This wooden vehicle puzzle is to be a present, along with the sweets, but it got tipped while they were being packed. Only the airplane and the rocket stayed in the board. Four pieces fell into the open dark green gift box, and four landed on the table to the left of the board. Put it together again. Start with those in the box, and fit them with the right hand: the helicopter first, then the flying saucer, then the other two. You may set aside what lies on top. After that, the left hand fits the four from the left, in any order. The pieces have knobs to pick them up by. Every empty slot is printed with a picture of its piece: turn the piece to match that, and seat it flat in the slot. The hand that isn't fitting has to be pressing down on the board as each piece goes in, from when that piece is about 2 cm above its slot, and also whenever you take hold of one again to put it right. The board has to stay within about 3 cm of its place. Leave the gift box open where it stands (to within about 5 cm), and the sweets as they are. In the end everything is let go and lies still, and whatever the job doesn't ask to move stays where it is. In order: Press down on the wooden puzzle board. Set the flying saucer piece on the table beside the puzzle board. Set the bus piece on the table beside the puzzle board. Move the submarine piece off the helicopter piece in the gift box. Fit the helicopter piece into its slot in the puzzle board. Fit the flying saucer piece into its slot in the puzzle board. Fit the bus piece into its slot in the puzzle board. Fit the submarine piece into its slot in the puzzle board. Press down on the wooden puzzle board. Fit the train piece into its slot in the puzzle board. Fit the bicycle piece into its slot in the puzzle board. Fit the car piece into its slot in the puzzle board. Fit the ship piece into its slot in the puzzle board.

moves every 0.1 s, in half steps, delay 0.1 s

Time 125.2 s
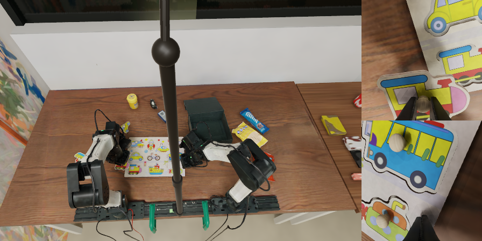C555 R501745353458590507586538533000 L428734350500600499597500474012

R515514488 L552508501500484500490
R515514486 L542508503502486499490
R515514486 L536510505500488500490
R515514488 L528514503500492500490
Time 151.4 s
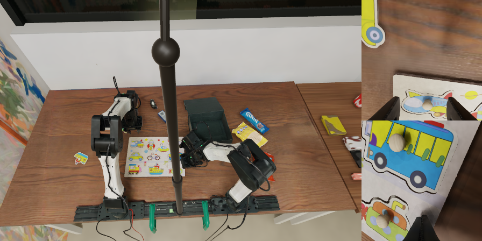C555 R501745353458590507586538533000 L435737396497600495599504515040

R515514486497500495500 L457478563512462499500
R515514486497500495500 L453476566512458497500
R515514486497500495500 L443482573514450496500
R515514486497500495500 L435490565512446497500
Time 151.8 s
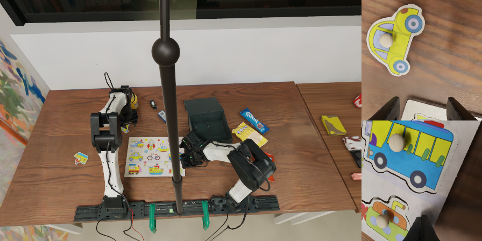C555 R501745353458590507586538533000 L428737405498600497594503533040

R515514486497500495500 L442504540507450496500
R515514486497500495500 L455510524507456496500
R515514486 L465510516505464497500
R515514486497500495500 L473506514506470498500
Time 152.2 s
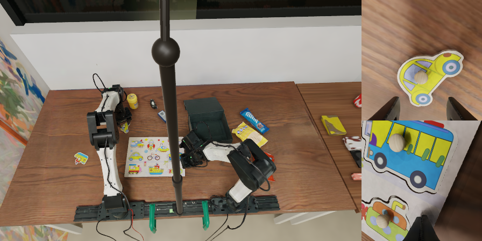C555 R501745353458590507586538533000 L419741409499600497585502553040

R515514486497500495500 L482512509504476499500
R515514486497500495500 L487514507504482499500
R515514486497500495500 L490514503503486497500
R515514488 L490510503501488498500
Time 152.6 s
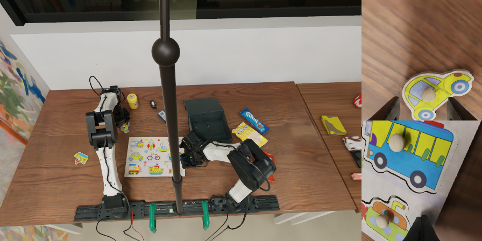C555 R501745353458590507586538533000 L417744410499600498579501561040

R515514486 L497506503501492498500
R515514486497500495500 L504502507502494499500
R515514486497500495500 L510502508
R515514486 L510502508502498499500
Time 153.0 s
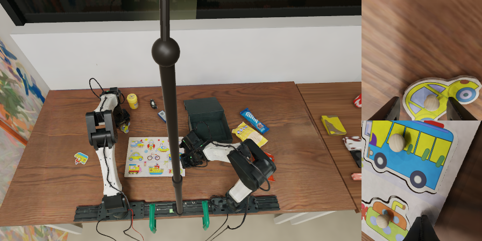C555 R501745353458590507586538533000 L417746409500600498578501563040

R515514486497500495500 L506500507
R515514486497500495500 L506496507
R515514486497500495500 L506496507
R515514486497500495500 L506496507
R515514488 L506496507
R515514488497500495500 L506496507
R515514486497500495500 L506496507
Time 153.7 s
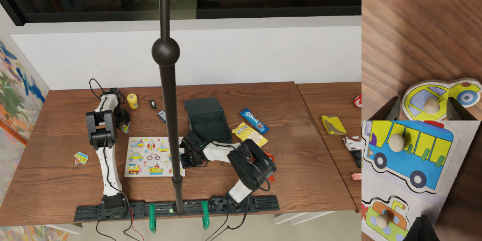C555 R501745353458590507586538533000 L417747409500600498577501563040

R515514486497500495500 L506496507
R515514486497500495500 L504496507
R515514486497500495500 L502496506
R515514486497500495500 L502496506
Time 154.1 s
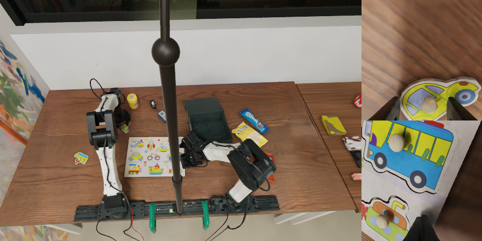C555 R501745353458590507586538533000 L417747410500600498577501564040

R515514486497500495500 L500496506
R515514486497500495500 L500496506
R515514486497500495500 L499496504
R515514486497500495500 L499496502
R515514486497500495500 L499496502
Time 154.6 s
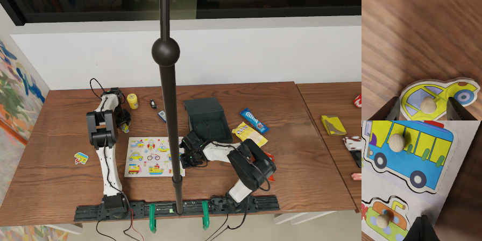C555 R501745353458590507586538533000 L418747410500600498577501564040

R515514486497500495500 L499496502
R515514486497500495500 L499496502
R515514486497500495500
R515514486497500495500
R515514486497500495500 L500498500502500499461
R515514486 L500498500502500499461
R515514486497500495500 L499498498500500500485
R515514488497500495500 L499498498500500500490
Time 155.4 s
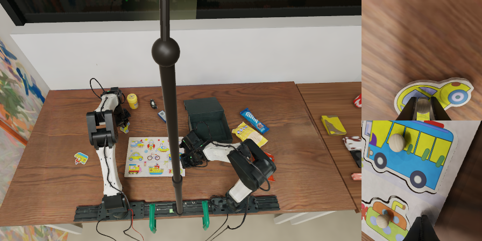C555 R501745353458590507586538533000 L418747411500600499577500564012

R515514488 L499498498500500500490
R515514486497500495500 L499498498500500500490
R515514486497498495500 L498466507504510501490
R515514486497500495500 L498434515511520503490
R515514486497500495500 L501426504509536502490
R515514486497498495500 L505426488507548502490
R515514486497500495500 L511428478507556502490
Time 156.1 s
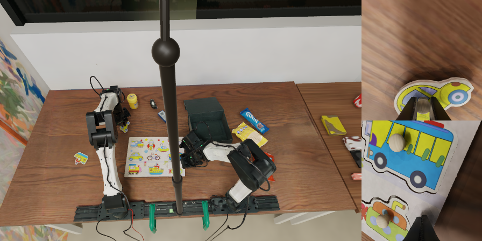C555 R501745353458590507586538533000 L418743410500600499583501556012

R515514486497500495500 L516432473509560502490
R515514486 L525452452505562503490
R515514486497500495500 L530468440501562504490
R515514486497498495500 L531478436501562504490
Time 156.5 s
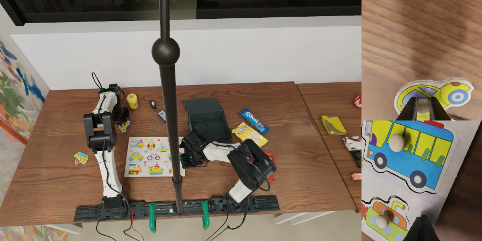C555 R501745353458590507586538533000 L420736405500600501595500532012

R515514486497500495500 L531478436503562503490
R515514486497500495500 L528478435503562503490
R515514486497498495500 L530480434503562503490
R515514486497500495500 L530482434503562503490
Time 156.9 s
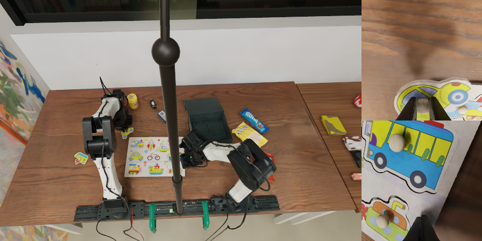C555 R501745353458590507586538533000 L426735395500600501600500503012

R515514486 L530484434503562503490
R515514486497498495500 L528484435503560503490
R515514486497498495500 L528484435503560503490
R515514486497498495500 L528486435503560503490
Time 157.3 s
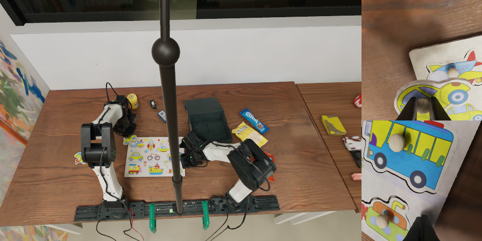C555 R501745353458590507586538533000 L431734385500600501597500474012

R515514486 L528488433503562503490
R515514486497498495500 L526492435501562504490
R515514486497498495500 L525494438501560504490
R515514486497498495500 L516496459503544503490
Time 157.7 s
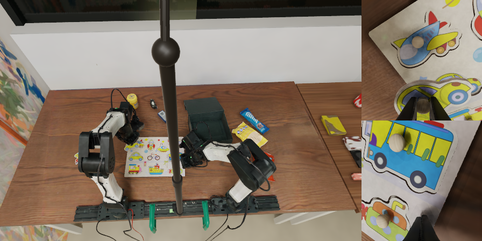C555 R501745353458590507586538533000 L436733375500600501585501447012

R515514486 L513504463503544503490
R515514486 L512510468503544503490
R515514486497498495500 L510510468499538504490
R515514486497500495500 L506512478499524502490
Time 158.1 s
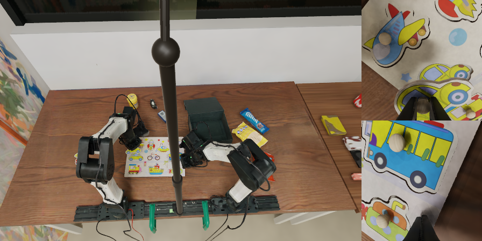C555 R501745353458590507586538533000 L439735370500600502571501430012

R515514486 L502516485499514502490
R515514486497498495500 L500518484499508502490
R515514486 L500520484497506503490
R515514486497498495500 L500522484495504503490
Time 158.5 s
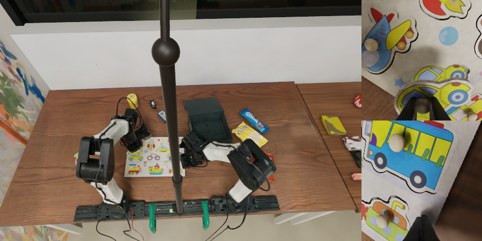C555 R501745353458590507586538533000 L440737369500600502566502425012

R515514486497498495500 L500522484495504503490
R515514486497500495500 L497522482495502503490
R515514486497500495500 L497524480493502504490
R515514486497498495500 L497524482492502502490
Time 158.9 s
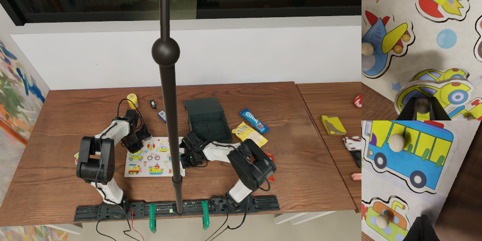C555 R501745353458590507586538533000 L441738369500600503566502425012

R515514486497498495500 L496520485492502502490
R515514486497498495500 L495516483495502503490
R515514486497498495500 L496514485495502503490
R515514486497498495500 L496512485495502503490
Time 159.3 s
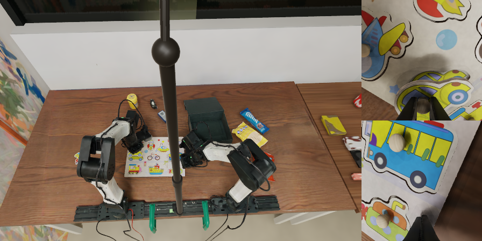C555 R501745353458590507586538533000 L441739369500600502566502424012

R515514486 L496512485
R515514486497500495500 L496510486
R515514486497498495500 L496506493
R515514486497498495500 L498502499
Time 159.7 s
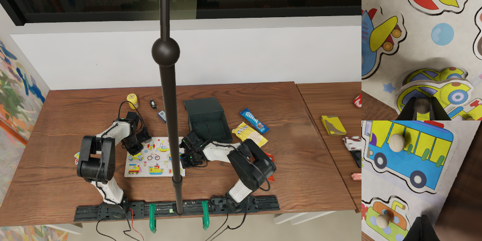C555 R501745353458590507586538533000 L441740367499600500565501424012

R515514486497498495500 L499502498
R515514486497498495500
R515514486497498495500
R515514486497498495500
R515514486497498495500
R515514486497498495500 L502510501
R515514486497498495500 L504518501
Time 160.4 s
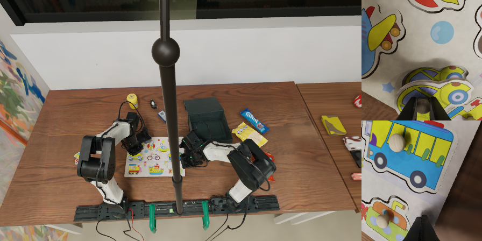C555 R501745353458590507586538533000 L441741367499600500565501424012

R515514486497498495500 L504520501
R515514486 L504516499498502501490
R515514486497498495500 L502512499
R515514486497498495500 L501510498
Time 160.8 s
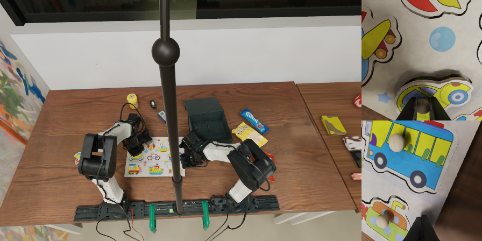C555 R501745353458590507586538533000 L441744367499600500564501423012

R515514486497498495500 L499508498
R515514486 L499508498
R515514486497498495500 L499510496
R515514486497500495500 L498510494
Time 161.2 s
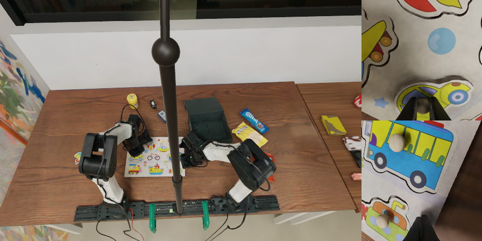C555 R501745353458590507586538533000 L441745367499600500564501423012

R515514486497498495500 L498506494
R515514486497498495500
R515514486497498495500
R515514486497498495500
R515514486497498495500
R515514486
R515514486497498495500
R515514486497498495500
R515514486497500495500
R515514486
R515514486497498495500
R515514486497498495500
R515514486497500495500
R515514486497498495500 L501498502502498499522
R515514486497498495500 L500494506504498499522
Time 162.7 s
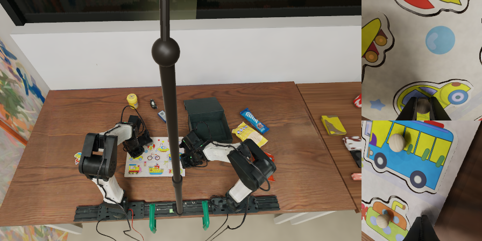C555 R501745353458590507586538533000 L441746366499600500564501423014

R515514486497498495500 L501486512506498498516
R515514486497500495500 L504480514508500498500
R515514486497498495500 L496454516507488496500
R515514486497498495500 L488430518509476495500
